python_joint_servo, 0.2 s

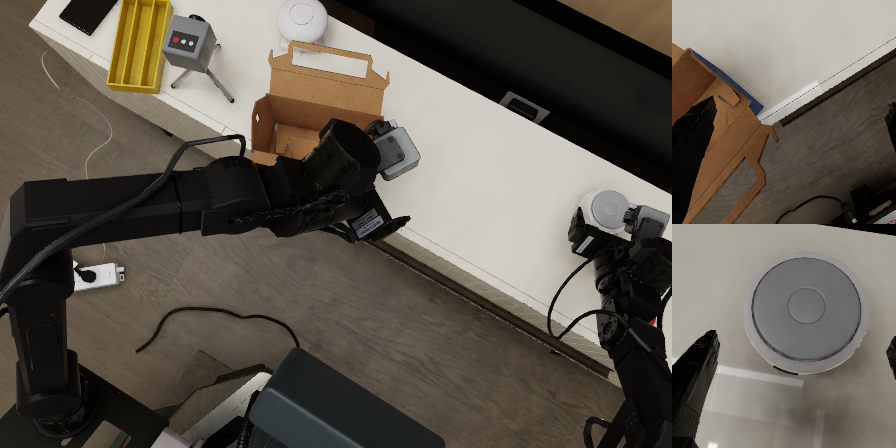R joints 4 127 -105 -10 1 -3, 637 -277 54, 79 12 -60, 15 -99 0, 101. L joints -43 99 -98 22 19 8, 450 71 248, 57 -35 -74, -52 -86 0, 100. Camera 277 43 869, 15 9 -98, 51 -86 0
right.servo_j([0.067, 2.219, -1.839, -0.169, 0.016, -0.058])
right.gripper.move(0.101)
left.servo_j([-0.745, 1.733, -1.711, 0.387, 0.331, 0.134])
left.gripper.move(0.100)

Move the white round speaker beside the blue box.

right.servo_j([0.067, 2.283, -1.940, -0.131, 0.015, -0.057])
left.gripper.move(0.101)
